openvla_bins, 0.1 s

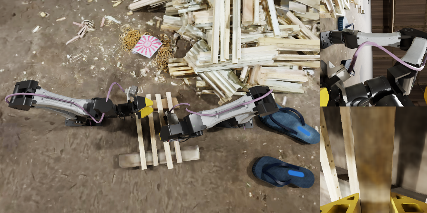R 27 144 928, -45 31 84, 88 -2 47, 24. L -41 1 815, 99 -13 6, 2 -30 -96, 92. Camera 1031, 0 -28 -96

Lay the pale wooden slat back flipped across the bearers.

129 129 132 130 143 124 32 128 128 128 128 128 128 249
